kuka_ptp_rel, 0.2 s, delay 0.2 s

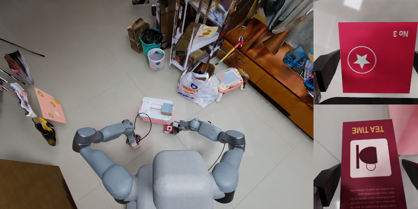R joints -15 56 -68 62 38 1 -27, 447 -54 56, 13 63 -76, 98 -19 1, 80. L joints -5 -42 92 -84 26 -21 42, 323 261 74, -16 -7 -98, -34 94 -1, 85. Camera 32 57 1492, 42 0 -91, -2 -100 -1

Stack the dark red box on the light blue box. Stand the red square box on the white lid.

R: PTP_REL {A1 -0.12, A2 -0.08, A3 0.01, A4 0.06, A5 0.00, A6 0.25, A7 0.21}
R: GRIP(60.2)
L: PTP_REL {A1 -0.01, A2 -0.34, A3 -0.03, A4 0.38, A5 -0.54, A6 -0.03, A7 0.34}
L: GRIP(65.3)
